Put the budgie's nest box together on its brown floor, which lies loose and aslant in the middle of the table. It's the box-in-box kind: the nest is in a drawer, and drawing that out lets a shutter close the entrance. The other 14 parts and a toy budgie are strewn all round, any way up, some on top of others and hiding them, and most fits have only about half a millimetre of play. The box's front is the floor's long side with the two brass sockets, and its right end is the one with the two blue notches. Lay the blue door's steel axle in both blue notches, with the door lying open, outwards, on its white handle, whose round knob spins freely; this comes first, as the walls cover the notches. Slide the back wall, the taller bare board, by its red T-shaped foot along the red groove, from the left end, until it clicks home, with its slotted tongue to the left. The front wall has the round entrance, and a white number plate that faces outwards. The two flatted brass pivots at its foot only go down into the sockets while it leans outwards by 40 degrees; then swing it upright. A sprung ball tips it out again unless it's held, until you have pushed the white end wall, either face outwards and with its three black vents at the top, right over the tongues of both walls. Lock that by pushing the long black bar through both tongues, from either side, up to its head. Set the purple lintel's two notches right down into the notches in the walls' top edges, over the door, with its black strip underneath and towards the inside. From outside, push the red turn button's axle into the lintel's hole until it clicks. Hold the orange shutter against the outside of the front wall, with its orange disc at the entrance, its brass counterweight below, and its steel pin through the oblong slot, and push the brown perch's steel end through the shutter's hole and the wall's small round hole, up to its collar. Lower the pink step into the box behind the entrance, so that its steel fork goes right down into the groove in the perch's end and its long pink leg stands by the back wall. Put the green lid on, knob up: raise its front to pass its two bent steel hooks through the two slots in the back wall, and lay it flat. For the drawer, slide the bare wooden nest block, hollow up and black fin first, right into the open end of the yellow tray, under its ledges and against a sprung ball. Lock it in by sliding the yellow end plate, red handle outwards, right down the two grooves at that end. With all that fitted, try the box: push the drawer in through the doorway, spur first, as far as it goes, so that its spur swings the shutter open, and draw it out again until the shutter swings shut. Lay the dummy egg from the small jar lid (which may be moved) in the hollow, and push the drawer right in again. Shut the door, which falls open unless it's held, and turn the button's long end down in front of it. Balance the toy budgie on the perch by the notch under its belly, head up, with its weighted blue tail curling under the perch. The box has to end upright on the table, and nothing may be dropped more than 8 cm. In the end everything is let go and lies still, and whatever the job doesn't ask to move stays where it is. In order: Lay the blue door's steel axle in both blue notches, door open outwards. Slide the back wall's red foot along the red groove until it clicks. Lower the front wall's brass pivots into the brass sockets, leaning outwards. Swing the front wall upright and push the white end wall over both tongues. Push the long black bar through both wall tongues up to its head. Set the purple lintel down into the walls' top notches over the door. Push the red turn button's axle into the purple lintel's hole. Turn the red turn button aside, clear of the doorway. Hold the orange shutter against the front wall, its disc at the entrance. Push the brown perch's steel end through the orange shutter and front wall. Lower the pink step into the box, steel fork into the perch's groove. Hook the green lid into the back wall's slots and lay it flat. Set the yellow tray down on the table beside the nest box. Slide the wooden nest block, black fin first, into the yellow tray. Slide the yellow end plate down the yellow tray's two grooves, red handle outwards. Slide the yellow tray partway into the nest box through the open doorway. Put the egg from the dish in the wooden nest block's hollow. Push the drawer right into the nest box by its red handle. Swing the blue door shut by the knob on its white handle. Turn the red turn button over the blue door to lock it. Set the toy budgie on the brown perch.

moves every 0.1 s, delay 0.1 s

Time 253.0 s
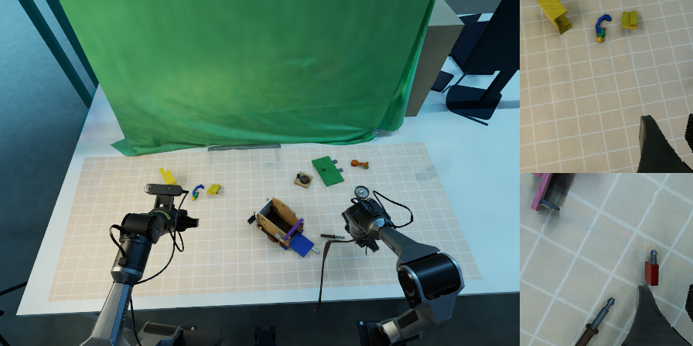C556 R578746350524597510553496415030 L444697345505584554600500491027

hold
hold
R501507502500501500500
R502515503
R503520503
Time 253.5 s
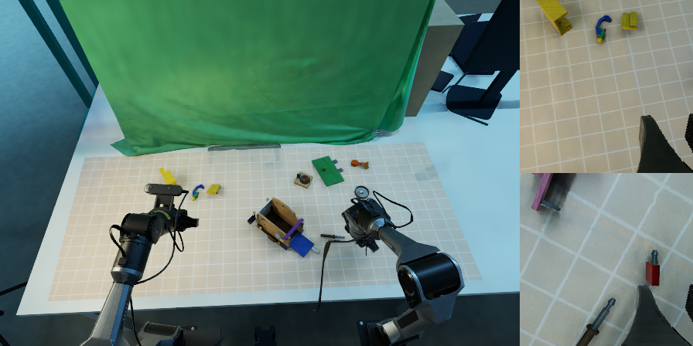C556 R578747351523597510553496415030 L444697345505584555600500491027

R504521503
R504515502
R504512502
R504511502
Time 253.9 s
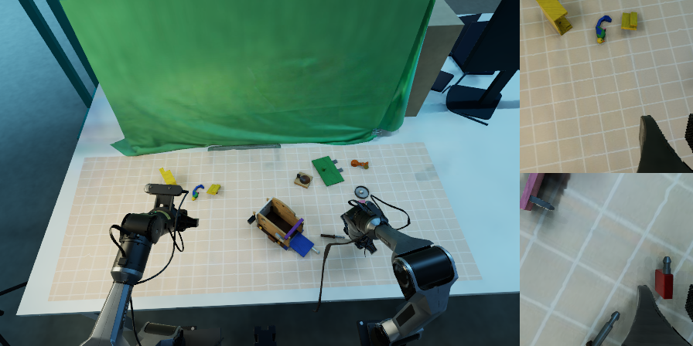C556 R578752351523597510553496415030 L444697345505584555600500491027

R504511501
R504510501
R504510501
R504510501
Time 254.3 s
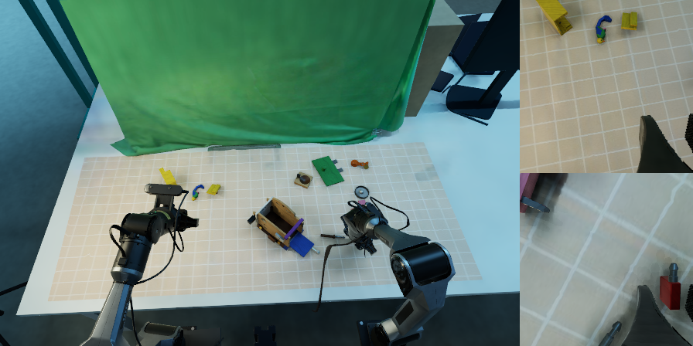C556 R579755352523597510553496415030 L444697345505584555600500491027

R504509500
R503506500
R503503500
R502502499
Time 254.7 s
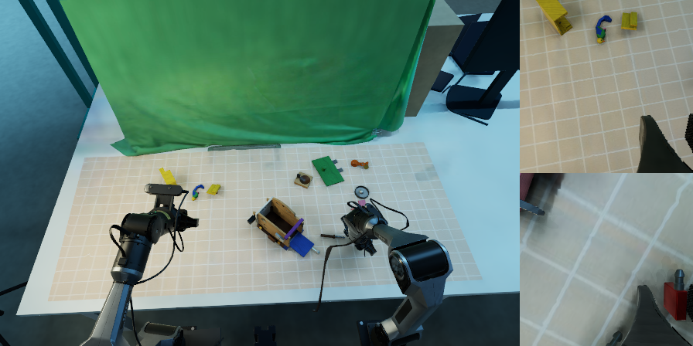C556 R579757352523597510553496415030 L444697345505584555600500491027

R502502499
R502502500
R502502500
hold
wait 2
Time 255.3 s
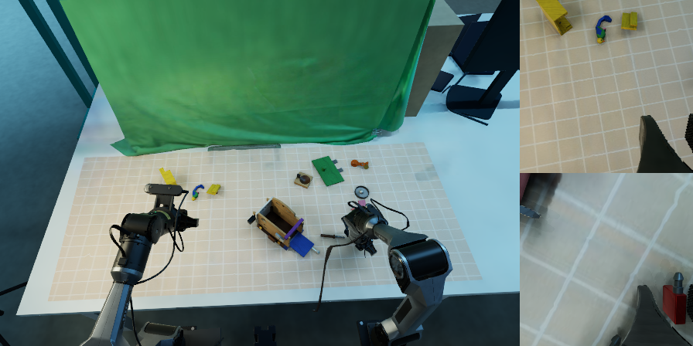C556 R580758352524597510552496415030 L444697345505584555600500491027

R500500500500500500470
R500500500500500500470
R500500500499500500485
R500500500499500500495
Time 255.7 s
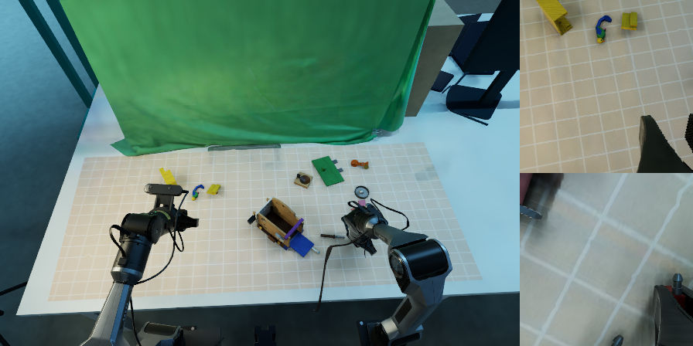C556 R580758352523597510552496415006 L444697345505584555600500491027

R500500500500500500495
R500500500500500500495
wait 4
R500491500 L507506502498502498473
R501482500 L513512504496505496473
R499472500500497500495 L523521507492509493487
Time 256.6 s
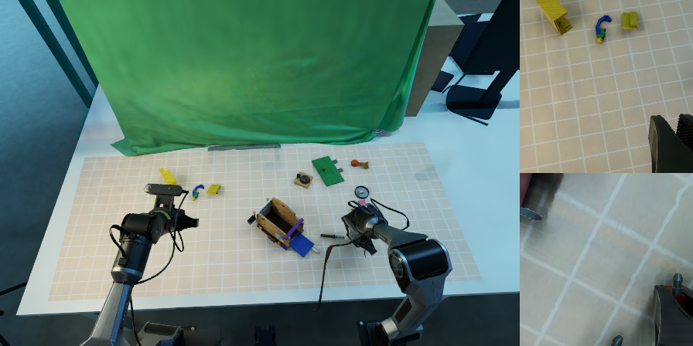C556 R580758352523597510552496415006 L444697345505584555600500491013

R497466501501495500495 L532527510488513490500
R491470500500489501495 L537529511487514487500
R486476499499484502495 L540528511488514485500
R487483499499486502495 L530518509492510488500
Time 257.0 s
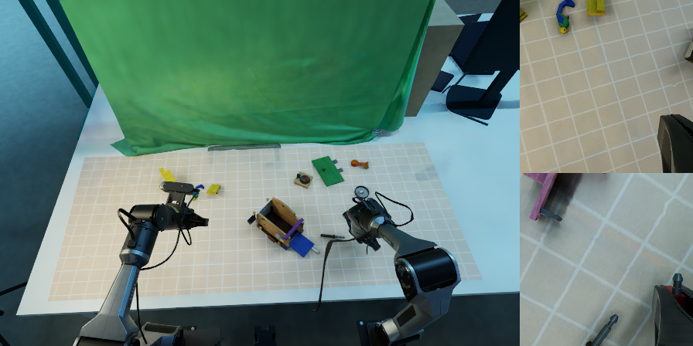C556 R580749352523597511557496418007 L453706348521588542597488478000

R484486499499483502495 L531516510493510487500
R482488499499480502495 L533517512493510485500
R484489499500483502495 L528513511495509487500
R483490499500482502495 L530513513496508485500
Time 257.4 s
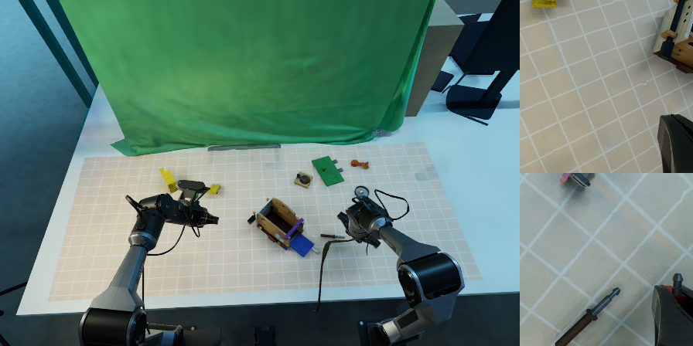C556 R576746352519597512569495428007 L461712351536588532592474470000

R481490499500480502495 L533514516496508483500
R483491499500483502495 L527511514497506486500
R482492499501482502495 L528511517497505484500
R481492499501480502495 L531512521498505481500
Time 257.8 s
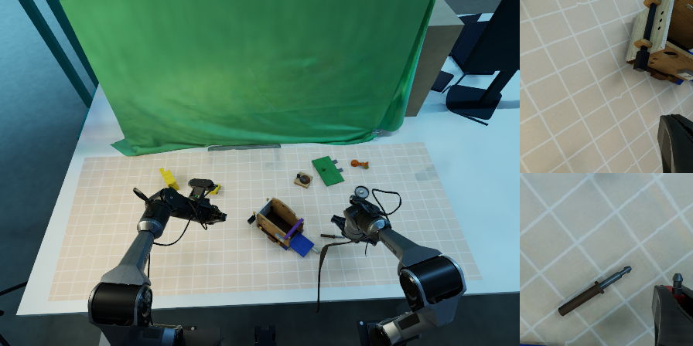C556 R571745351515598513583495444007 L471718355553581523582457464000

R483492499501483502495 L526509519499504483500
R482493498501482502495 L526511522500502482500
R481493498501481502495 L526512526501501481500
R483494499502483502495 L523511523501500484500
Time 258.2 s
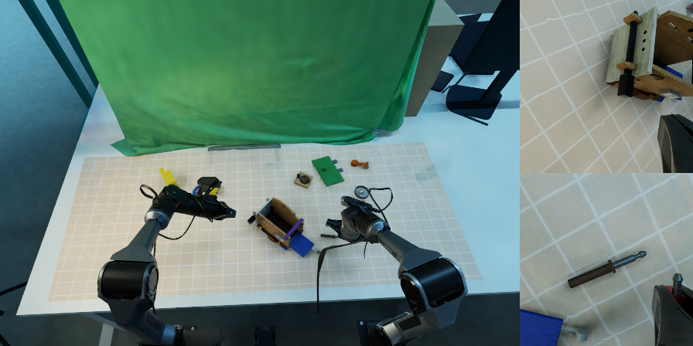C556 R567744350511598514592495461007 L479723361568571520572442462000

R481494499502481502495 L523513526502498484500
R478494498502478503495 L523515527502496483500
R482495498502483502495 L518511522502497487500
R480495498503481502495 L517511519502497489500
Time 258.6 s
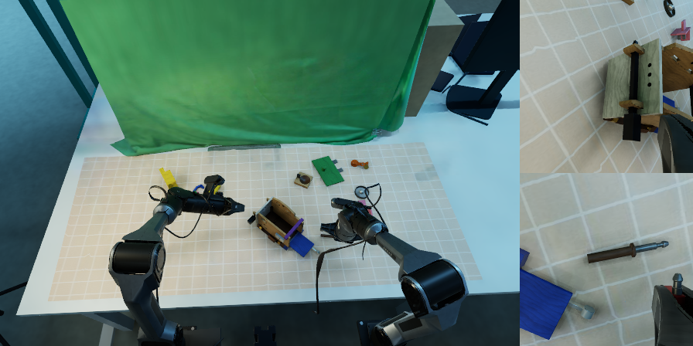C556 R562743349507599515597496478007 L484729369577560523564433462000

R479495498503479502495 L518513517502497491500
R475494497503475503495 L521513513502497492500
R474494497503473503495 L522512509502498494500
R473494496504473503495 L517506504501499496500
